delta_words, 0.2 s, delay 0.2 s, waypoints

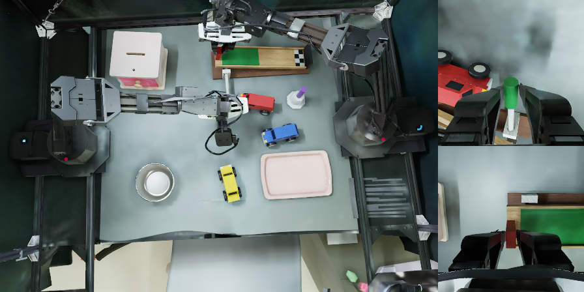R 0 926 469, -17 99 -2, 98 17 6, 13. L 31 985 310, 19 95 27, -98 21 -6, 18. Camera 1029, 0 98 18, 100 0 0

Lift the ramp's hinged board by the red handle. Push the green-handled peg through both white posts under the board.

R right 0 tipaway 0 close 13 L left 3 down 2 away 40 tipaway 0 close 18
